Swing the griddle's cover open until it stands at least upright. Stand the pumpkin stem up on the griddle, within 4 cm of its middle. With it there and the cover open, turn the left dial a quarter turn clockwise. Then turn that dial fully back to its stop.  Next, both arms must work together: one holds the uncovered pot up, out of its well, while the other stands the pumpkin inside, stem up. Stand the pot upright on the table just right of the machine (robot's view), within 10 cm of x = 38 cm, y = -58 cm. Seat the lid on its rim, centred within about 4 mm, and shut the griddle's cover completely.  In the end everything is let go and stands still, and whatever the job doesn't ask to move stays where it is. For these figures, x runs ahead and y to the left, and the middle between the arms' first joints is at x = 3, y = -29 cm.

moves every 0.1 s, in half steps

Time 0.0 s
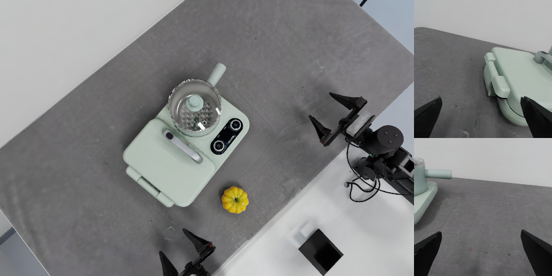C581 R585697310429518568568493573088 L478698213437523574571477567088

L503498513496500498500
L505496525491500495500
L508486547488496494492
L509478563484494492492
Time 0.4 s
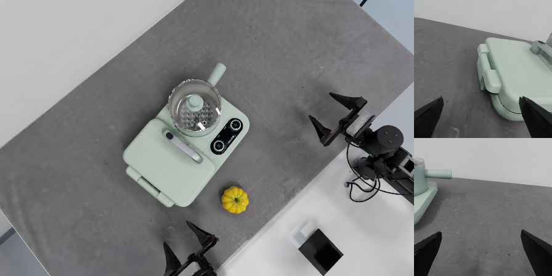C581 R585697310429518568568493573088 L481699220441533573572480567082

L505476556488492492495
L505478556487490491491
L510484564481492488492
L512486569480492487500
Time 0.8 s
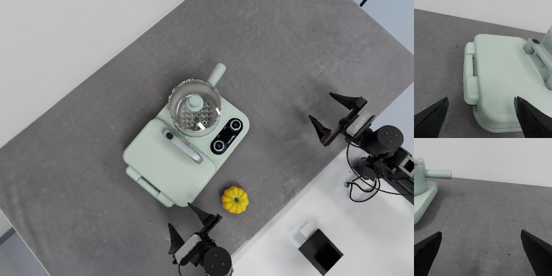C581 R585697310429518568568493573088 L483694233441545567569484571073

L508494542487494491500
L509496540485494490492
L510494555479494489492
L516492566477496488495
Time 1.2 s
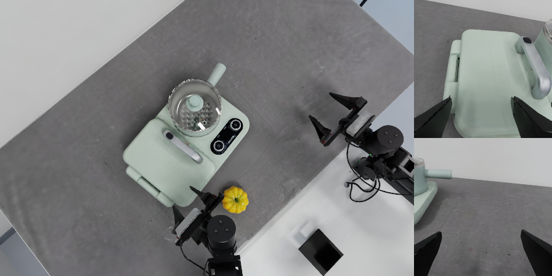C581 R585697310429518568568493573088 L485692243443555561566487573065

L510500539482496491500
L510500539482496491492
L513496554479496489492
L517494564477496488500
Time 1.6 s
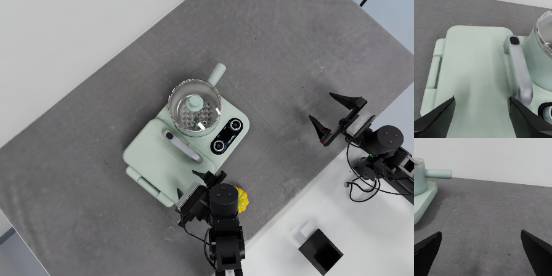C581 R585697310429518568568493573088 L488690256447567552564492576057

L513502540480496490500
L511504530482496491494
L511502532482496491494
L512502533484498492500
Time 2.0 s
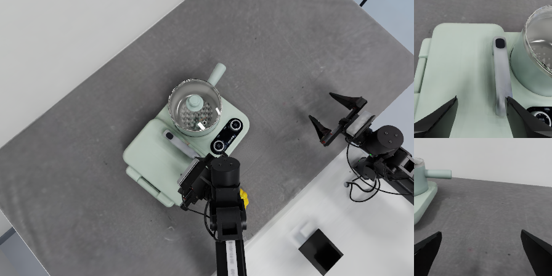C581 R585697310429518568568493573088 L490689264450575544563496578051

L511504523485498495500
L509504518488498496500
L506506514490498497500
L504506509493500496500
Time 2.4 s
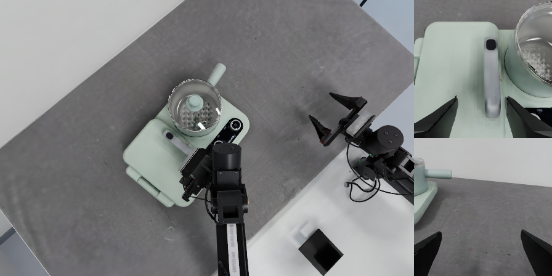C581 R585697310429518568568493573088 L491689268452578540562498578051

L504506506493500496500
L504506511492498498500
L503506513492498498500
L504506511492498498500
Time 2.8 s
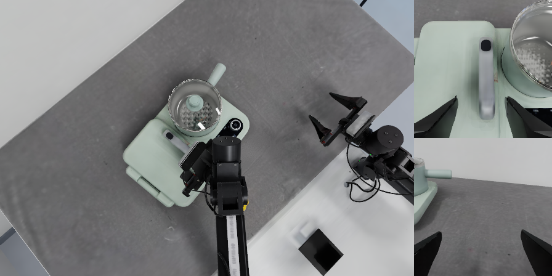C581 R585697310429518568568493573088 L491688271454580538562499578051

L505506507494498499500
L504508502
L501508498
L500506500
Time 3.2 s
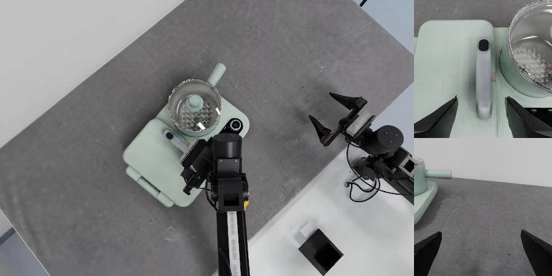C581 R585697310429518568568493573088 L492688271454581537562500578051

L500506500
L500508500
L500508500
L500508500
L501508498
L501506498
L500506500
L500508500
L501508498
L501506498
L493518505
L487530513
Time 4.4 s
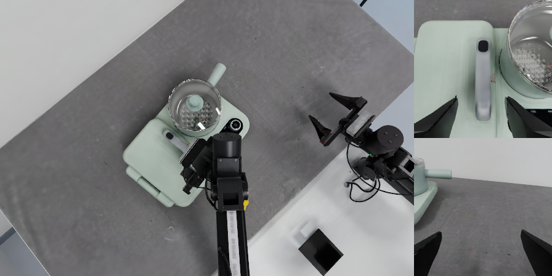C581 R585697310429518568568493573088 L491689272454581537561499579051

L478550522
L470562528496502500500
L474554525
L479542519
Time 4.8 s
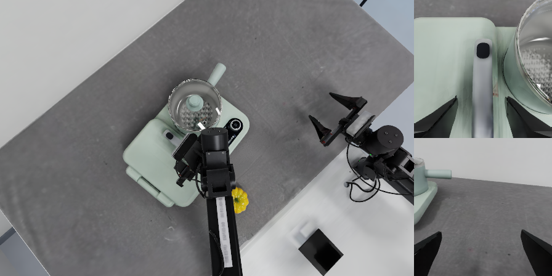C581 R585697310429518568568493573088 L487697276454581536561500579051

L490524511497502501460
L496516503497500501460
L500510500497500501464
L500510500497500501478
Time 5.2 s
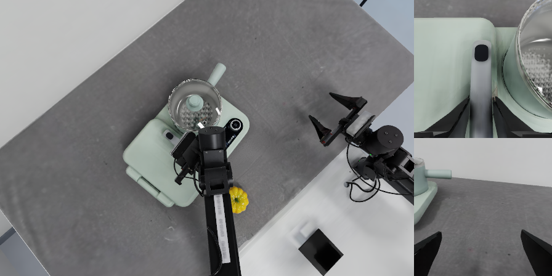C581 R585697310429518568568493573088 L486699277455581536562499579023

L500510500497500501478
L500510500497500501478
L497500496501500498490
L495492493504500496490
L489470486513500487490
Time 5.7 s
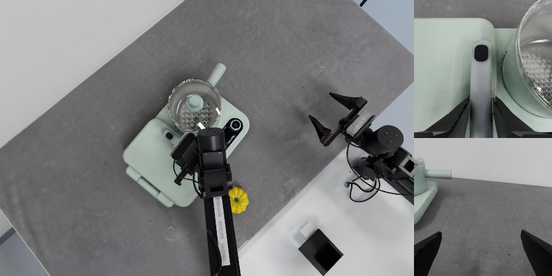C581 R585697310429518568568493573088 L485698277456581539562496578023

L487450478522502480490
R487494498497498496500 L481442470528502476490
R474490498494498495500 L476440463530500477490
R453474499491498491495 L472446461526500480490
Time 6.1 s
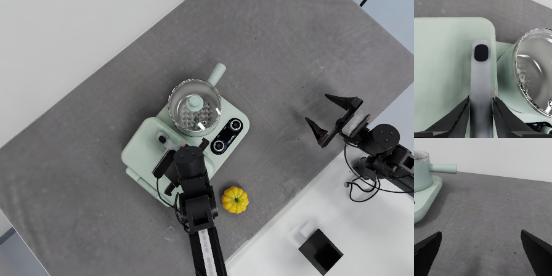C581 R581698308428526564565493576087 L482687273471577556559468574023

R440462499488498489495 L471454460522500484490
R442460500488500489500 L472464461515498488490
R442466500486500488495 L472468461514498489490
R437474500485498486495 L470472458514498489490
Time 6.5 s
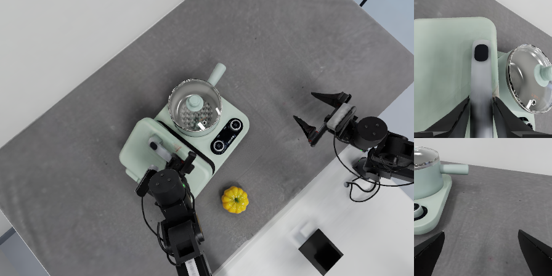C581 R569691308429538559562494578081 L478680268481571568554450568023

R434476498481498484500 L468474457514498489490
R456484498486498488500 L477484466507498495490
R456486498487498487495 L475488465507498495490
R444486496484496483495 L470486458512498490490
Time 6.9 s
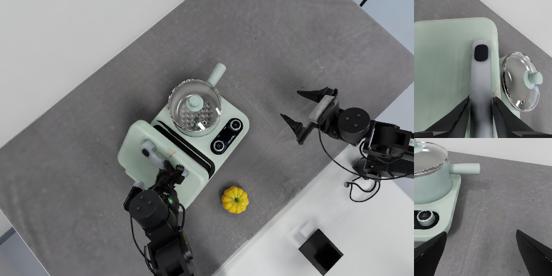C581 R558687307432551553560495580076 L474675263487564576549438561023

R431480494482496482500 L465484453514498489490
R454490494487498487500 L473494464507498495490
R454492493488494489500 L473498464508498493490
R443490493488492487500 L468498457512496490490
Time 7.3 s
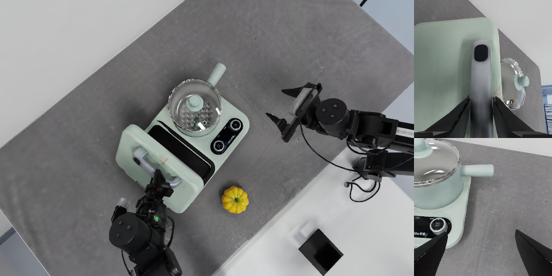C581 R547684307436561547557497582075 L470672257493556583543427553024

R429482493489490490500 L465498451513496488490
R452490493493492492500 L472504463505496494490
R452492493495490493491 L472508463506498492490
R439490496495486493491 L468510457510498489490
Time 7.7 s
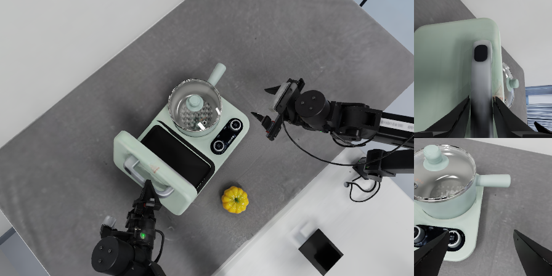C581 R535681306436566540552499586069 L465670251497547588536418544024

R427486494496484494500 L464512452513496487490
R449492494498488495500 L473514464507496490490
R449494494498488495495 L473518464507496490490
R439492496496484494495 L469522460511496488490
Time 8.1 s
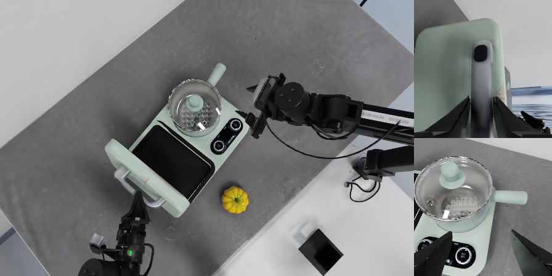C581 R523678306434568533545499589063 L460670244500537593529411535024

R428492495496482494500 L466524456514498485490
R450496493496486494500 L476522468508498488490
R458500494496490494500 L480524474505498489490
R457500496498490495500 L481526475505498489490
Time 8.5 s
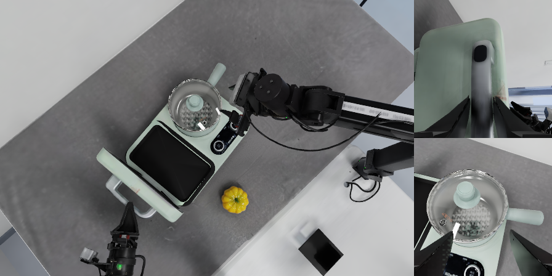C581 R513676306433570527537500593062 L455671239503527596523406526024

R457502496498490495500 L481526475505496489490
R467502494498490495500 L485526481505496491490
R473502495498492495500 L488524485502498492490
R478504495497494496500 L490524488502498492490
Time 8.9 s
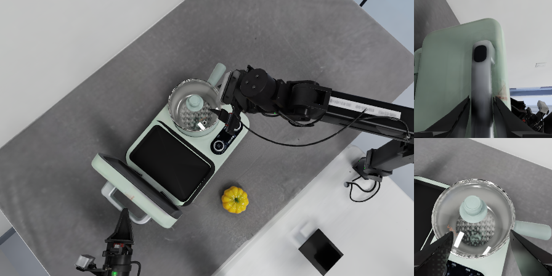C581 R507675306433571523533500594062 L453672235503522598519404521024

R487508495 L493522492498498495490
R488508496499496497495 L493520492498496495490
R486504497499496497495 L493522492498496495490
R481504497 L493522492499498493490
